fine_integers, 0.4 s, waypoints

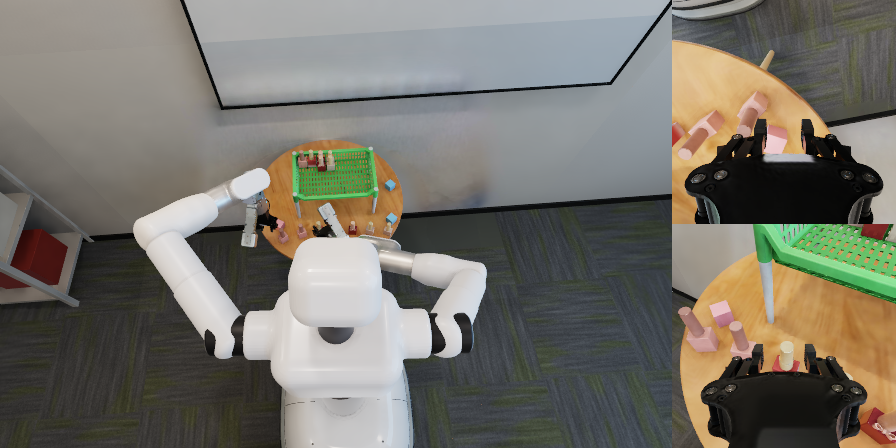R 472 56 105, 70 46 -55, 55 -84 0, 39. L 458 247 126, -1 0 -100, 15 99 0, 28. Camera -194 -13 1340, 48 1 -88, -1 -100 -2
47155,5632,10539,-24464,-7293,-13153,3899,45791,24657,12558,-2409,-31258,68,2845

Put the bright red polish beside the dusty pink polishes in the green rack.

47302,5402,10424,-24434,-7251,-13236,3828,45827,24626,12571,-2486,-31264,-10,2862
